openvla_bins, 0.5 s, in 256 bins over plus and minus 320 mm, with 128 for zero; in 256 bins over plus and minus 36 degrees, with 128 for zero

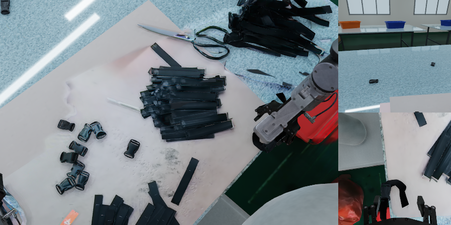R 242 38 941, -28 47 83, -64 -74 20, 69. L -411 151 832, -59 -63 51, 79 -59 18, 69. Camera 985, 0 -31 -95

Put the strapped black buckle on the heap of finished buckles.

134 132 128 129 133 115 255 128 128 128 128 128 128 255
